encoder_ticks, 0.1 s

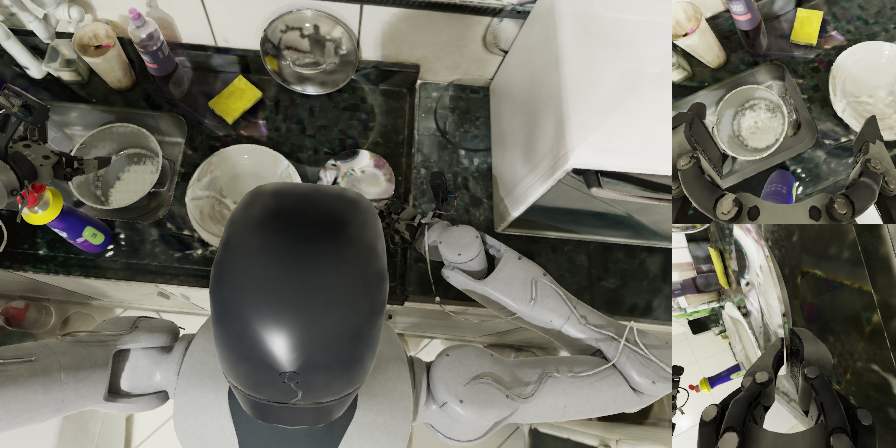R joints -17 -10 3 -135 73 22 -9, 375 -122 46, 56 61 -56, -34 -45 -83, 4. L joints 68 67 -40 -117 -19 -43 15, 361 441 267, 75 -30 -59, -40 -92 -4, 120. Camera 18 -44 1008, 30 2 -95, 10 -100 1
1850,1936,2086,512,2880,2303,1942,4,2819,2807,1597,714,1828,1554,2224,120

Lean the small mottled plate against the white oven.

1898,1919,2119,512,2886,2421,1904,0,2819,2807,1597,714,1828,1554,2224,120
